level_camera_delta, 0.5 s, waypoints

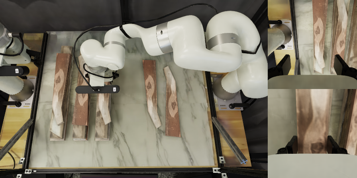R -149 860 356, 0 100 0, -100 0 -1, 59. L -411 654 340, 0 100 0, 100 0 1, 88. Camera 954, -1 94 34, 100 1 0

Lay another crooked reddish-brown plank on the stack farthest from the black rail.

R490511503500500501489 L500500500500500500501
